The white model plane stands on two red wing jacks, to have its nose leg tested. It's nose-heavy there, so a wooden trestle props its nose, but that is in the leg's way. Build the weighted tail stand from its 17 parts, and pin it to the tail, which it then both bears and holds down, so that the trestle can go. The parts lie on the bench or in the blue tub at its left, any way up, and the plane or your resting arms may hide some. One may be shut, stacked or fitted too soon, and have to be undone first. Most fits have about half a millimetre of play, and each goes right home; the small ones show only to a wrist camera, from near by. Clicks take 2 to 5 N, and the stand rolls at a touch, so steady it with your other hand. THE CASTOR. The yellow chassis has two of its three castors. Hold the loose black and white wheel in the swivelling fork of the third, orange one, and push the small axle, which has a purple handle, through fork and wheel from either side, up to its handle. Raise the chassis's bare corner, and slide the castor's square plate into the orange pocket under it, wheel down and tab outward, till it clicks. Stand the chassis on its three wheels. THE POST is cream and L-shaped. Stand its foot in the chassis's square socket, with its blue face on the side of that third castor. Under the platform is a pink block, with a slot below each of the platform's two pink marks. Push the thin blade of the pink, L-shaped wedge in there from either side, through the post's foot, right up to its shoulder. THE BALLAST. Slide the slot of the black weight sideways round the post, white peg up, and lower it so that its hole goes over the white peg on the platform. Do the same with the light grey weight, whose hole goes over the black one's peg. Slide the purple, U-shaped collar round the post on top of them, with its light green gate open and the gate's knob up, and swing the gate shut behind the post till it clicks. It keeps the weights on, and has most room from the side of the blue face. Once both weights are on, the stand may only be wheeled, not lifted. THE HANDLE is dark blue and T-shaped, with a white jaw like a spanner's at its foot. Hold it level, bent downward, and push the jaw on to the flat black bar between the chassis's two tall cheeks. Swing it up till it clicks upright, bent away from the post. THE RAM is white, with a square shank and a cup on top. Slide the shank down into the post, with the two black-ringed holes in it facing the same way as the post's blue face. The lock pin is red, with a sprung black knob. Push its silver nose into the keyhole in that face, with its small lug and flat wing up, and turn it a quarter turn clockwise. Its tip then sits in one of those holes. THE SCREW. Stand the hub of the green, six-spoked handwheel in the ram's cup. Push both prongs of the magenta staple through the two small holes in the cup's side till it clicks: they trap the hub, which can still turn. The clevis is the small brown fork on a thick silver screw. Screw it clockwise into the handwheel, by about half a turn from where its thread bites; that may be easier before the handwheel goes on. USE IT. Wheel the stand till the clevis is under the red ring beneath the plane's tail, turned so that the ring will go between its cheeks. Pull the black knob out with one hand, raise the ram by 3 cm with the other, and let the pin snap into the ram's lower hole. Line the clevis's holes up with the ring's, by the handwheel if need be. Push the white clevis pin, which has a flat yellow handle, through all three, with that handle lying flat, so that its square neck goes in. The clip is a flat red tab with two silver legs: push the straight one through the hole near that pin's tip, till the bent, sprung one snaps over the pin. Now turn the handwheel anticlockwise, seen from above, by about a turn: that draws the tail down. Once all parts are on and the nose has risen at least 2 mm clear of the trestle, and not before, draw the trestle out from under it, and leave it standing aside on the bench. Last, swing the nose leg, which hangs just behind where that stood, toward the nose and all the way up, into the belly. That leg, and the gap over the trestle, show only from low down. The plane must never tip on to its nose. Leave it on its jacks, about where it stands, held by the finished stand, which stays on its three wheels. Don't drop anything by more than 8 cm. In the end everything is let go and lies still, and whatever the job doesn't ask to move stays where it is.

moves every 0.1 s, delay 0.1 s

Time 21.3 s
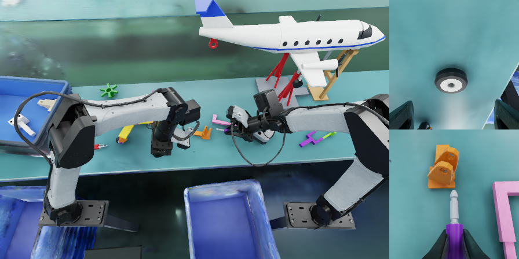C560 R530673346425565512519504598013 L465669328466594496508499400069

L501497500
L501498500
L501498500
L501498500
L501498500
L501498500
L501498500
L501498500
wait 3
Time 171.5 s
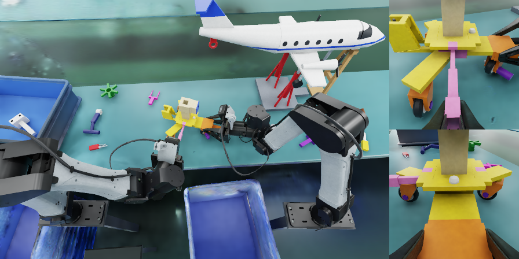C560 R509666350405519526526500596050 L485660327526533591596498473010

L503500509
L503500509
L503500509
L503500509
L503500509
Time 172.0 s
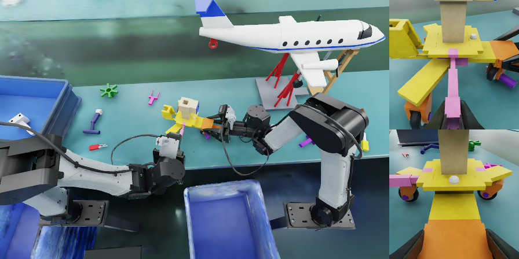C560 R509666350405519526526500596050 L486659331526533591596498473010

L503500509
L503500509
L503500509
R499500500 L503500509
R499500499 L503500510
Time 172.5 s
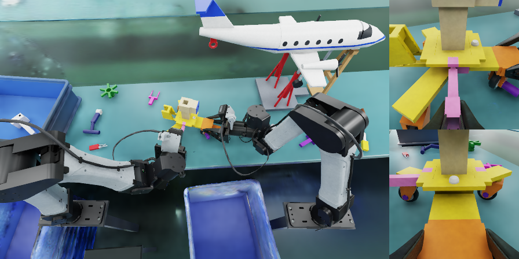C560 R509666350405519526526500596050 L487659335526533591596498473010

R497501494499497500490 L502498510501500499500
R495502489499494500490 L502497510
R494502485498492501490 L502496510501499499500
R492503480498490501490 L501495511501498498500
R490503474498487501490 L501493511501497497500
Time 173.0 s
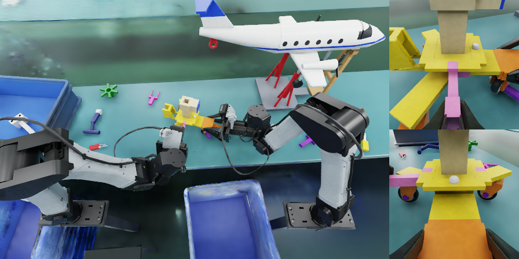C560 R510665351406519528528500596050 L488659338526533591596499473010

R488504468497484501490 L500492510501497496500
R488504467497484501490 L500492510501497496500
R488504468497484501490 L499492509501497496500
R490503474498487501490 L499494506501498497500
R493502480498490501490 L499496503
